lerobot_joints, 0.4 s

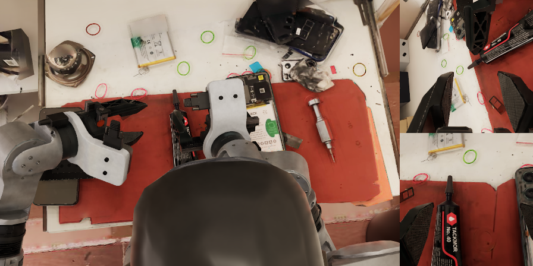R joints -13 6 18 -37 61 70 -66, 260 -7 51, 72 22 -66, 10 -97 -21, 82. L joints -10 45 5 -25 7 -17 -72, 234 86 103, 31 -75 -58, -66 27 -70, 42. Camera 44 20 731, 26 -3 -97, -10 -100 0
{"right_j1.pos": -12.8, "right_j2.pos": 5.8, "right_j3.pos": 17.9, "right_j4.pos": -37.3, "right_j5.pos": 61.1, "right_j6.pos": 70.4, "right_j7.pos": -66.4, "right_grip.pos": 100, "left_j1.pos": -10.1, "left_j2.pos": 45.4, "left_j3.pos": 4.9, "left_j4.pos": -25.0, "left_j5.pos": 7.5, "left_j6.pos": -17.5, "left_j7.pos": -72.3, "left_grip.pos": 51}

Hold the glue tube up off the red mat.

{"right_j1.pos": -13.6, "right_j2.pos": 6.3, "right_j3.pos": 18.5, "right_j4.pos": -37.6, "right_j5.pos": 61.2, "right_j6.pos": 70.6, "right_j7.pos": -66.5, "right_grip.pos": 100, "left_j1.pos": -14.5, "left_j2.pos": 48.3, "left_j3.pos": -0.8, "left_j4.pos": -25.0, "left_j5.pos": 9.1, "left_j6.pos": -17.6, "left_j7.pos": -71.0, "left_grip.pos": 49}
